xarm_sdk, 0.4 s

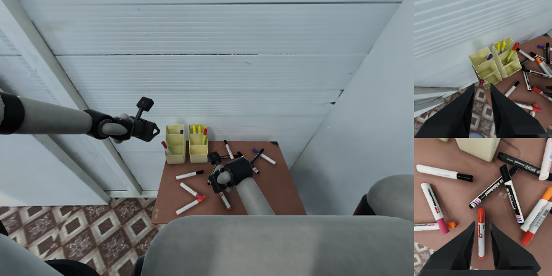R 386 11 55, 35 16 -92, 44 -90 1, 29. L 521 269 227, 64 -30 -70, -43 -90 -1, 29. Base. Camera 63 58 654, 70 0 -72, 0 -100 0
right.set_servo_cartesian([385.7, 11.0, 54.9, 179.1, -22.5, 26.5])
right.set_gripper_position(272)
left.set_servo_cartesian([520.9, 269.0, 227.0, -179.5, -45.4, -25.9])
left.set_gripper_position(275)
base.move(0.0, 0.0, 0.0)

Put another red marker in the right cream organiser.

right.set_servo_cartesian([386.1, 18.9, 39.9, 180.0, -21.8, 26.9])
right.set_gripper_position(280)
left.set_servo_cartesian([519.3, 270.0, 225.5, -179.5, -45.0, -25.9])
left.set_gripper_position(281)
